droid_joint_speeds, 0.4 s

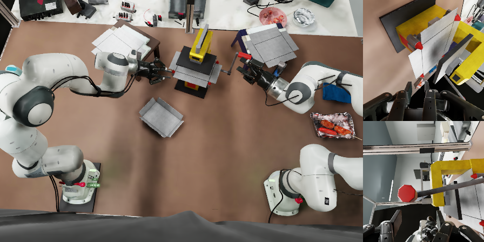R joints -89 43 109 -148 138 152 -94, 495 -242 354, 60 80 -5, -6 -1 -100, 62. L joints 12 12 -44 -129 -94 143 -1, 488 98 245, 14 -88 -46, 72 -23 65, 26. Camera -145 14 1286, 35 0 -94, 5 -100 2

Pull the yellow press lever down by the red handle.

[0.15, 0.00, -0.18, 0.15, -0.19, 0.03, 0.13, 0.37, 0.00, 0.00, 0.00, 0.00, 0.00, 0.00, 0.00, 0.70]
